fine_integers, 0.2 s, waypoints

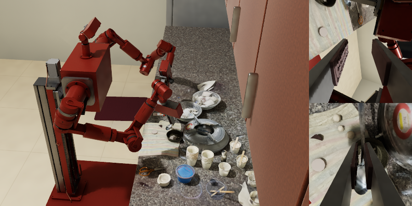R 432 -46 100, 24 30 -92, 88 -48 7, 7. L 359 68 193, -15 -88 -44, -8 -43 90, 30. Camera 495 -1560 1254, -8 82 -56, 99 10 0
43168,-4639,9977,-25293,-15277,-5549,742,35871,6783,19254,20229,-1773,-946,2995

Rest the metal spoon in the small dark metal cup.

44288,-6356,6296,-25548,-15130,-4028,0,35866,6778,19245,20229,-1756,-958,2998
